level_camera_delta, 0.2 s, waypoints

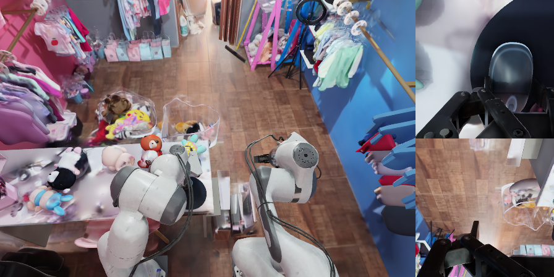R 249 859 498, -3 88 48, -100 0 -7, 88. L -138 1245 564, 0 100 -2, 29 -2 -96, 52. Camera 1270, 0 82 57, 100 0 0

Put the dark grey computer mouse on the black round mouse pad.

L498503504502499500459
